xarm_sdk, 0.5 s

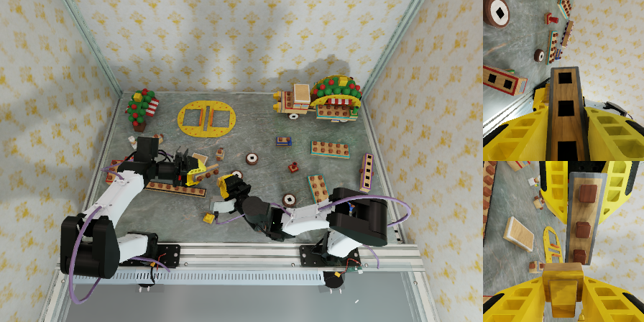R 201 52 165, 78 61 -14, 30 -17 94, 31. L 222 124 193, 8 -96 -27, 29 -24 93, 31. Camera -165 3 954, 49 -1 -87, 0 -100 1
right.set_servo_cartesian([201.3, 52.2, 164.7, 98.6, -18.6, 125.5])
right.set_gripper_position(279)
left.set_servo_cartesian([222.4, 124.0, 192.7, 106.2, 15.3, 9.1])
left.set_gripper_position(283)

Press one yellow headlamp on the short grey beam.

right.set_servo_cartesian([205.5, 54.2, 180.0, 96.0, -20.2, 125.6])
right.set_gripper_position(0)
left.set_servo_cartesian([223.2, 124.1, 193.1, 106.3, 15.4, 9.3])
left.set_gripper_position(0)
